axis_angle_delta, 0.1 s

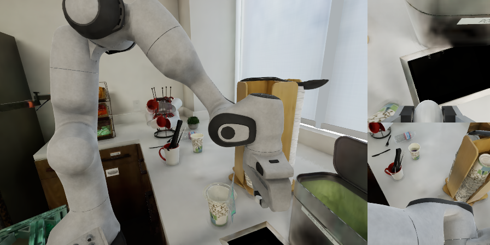R 385 -338 168, 0 -2 -100, -56 -83 2, 27. Camera -19 -571 519, 54 79 -27, 81 -58 -6

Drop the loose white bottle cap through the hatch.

position: -0.3 -1.2 -0.7; rotation: 0.40 0.04 0.91 1.1; gripper: 2.3
